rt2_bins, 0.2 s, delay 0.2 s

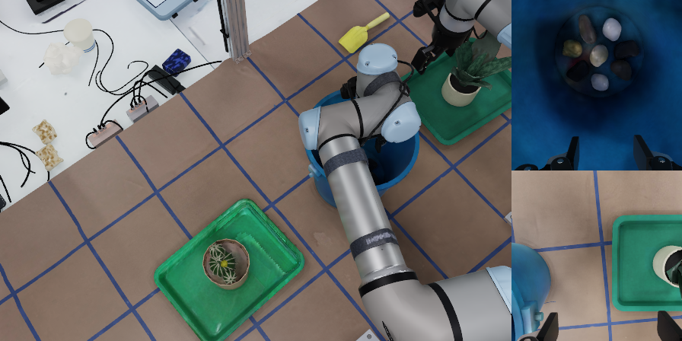R 505 -239 326, 2 -1 -100, -9 -100 1, 88. L 445 22 265, -19 7 -98, -37 -93 1, 52. Camera 158 520 1454, 32 -20 -93, -61 -79 -4

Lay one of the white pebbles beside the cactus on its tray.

0 128 128 128 128 128 128 0 127 128 119 128 128 129 105
